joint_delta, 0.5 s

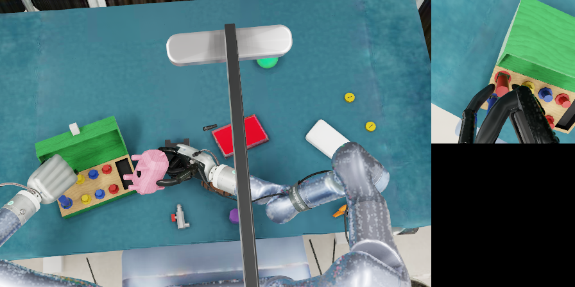R joints 64 -106 8 -77 -66 42 69, 328 134 141, -25 92 32, 87 35 -34, 60, tips -12 87 129, -24 136 147, -25 78 85, -39 80 71, -56 81 63. L joints -28 -67 7 -71 108 62 24, 353 381 62, 0 1 -100, 59 -80 -1, 25, tips 30 94 119, 54 119 140, 40 78 77, 54 79 64, 69 81 54. Camera -60 29 1331, 35 -3 -94, -9 -100 0

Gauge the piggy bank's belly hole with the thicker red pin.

R500500500500500500500454t500499501i500499500 L503495499506499503497475t499501498i500496499m500500500
